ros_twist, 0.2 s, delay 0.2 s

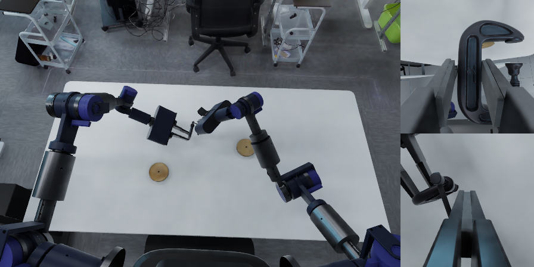R 583 28 188, 31 41 -86, 80 -59 1, 0. L 548 88 111, -13 -87 -48, 97 -21 11, 23. Camera 17 15 1236, 44 1 -90, 5 -100 1

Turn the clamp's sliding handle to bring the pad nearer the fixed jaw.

right_twist: {linear: {x: -0.036, y: 0.030, z: -0.001}, angular: {x: 0.00, y: 0.00, z: 0.00}}
right_gripper: {position: 0.000}
left_twist: {linear: {x: 0.000, y: 0.000, z: 0.000}, angular: {x: 0.00, y: -0.01, z: 0.00}}
left_gripper: {position: 0.000}
